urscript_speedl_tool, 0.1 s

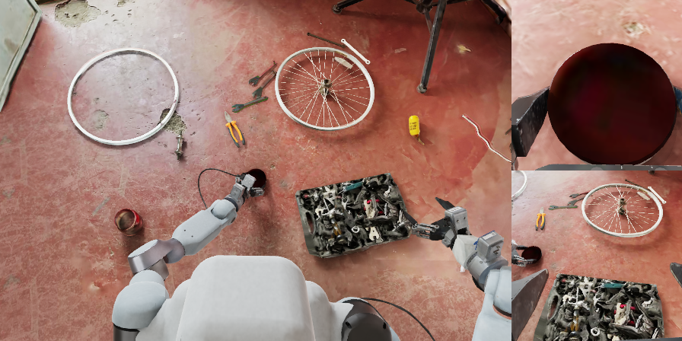R 460 907 229, -27 58 77, 93 -3 36, 101. L 13 1422 477, 43 61 67, 84 0 -54, 94. Camera 1440, 1 94 34, 100 -1 0

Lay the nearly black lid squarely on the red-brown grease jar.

speedl(in_tool([0.000, 0.000, 0.000, 0.00, 0.00, 0.00]), a=5) # right
rq_move(0) # right
speedl(in_tool([0.002, -0.022, -0.032, 0.14, 0.01, -0.12]), a=5) # left
rq_move(120) # left
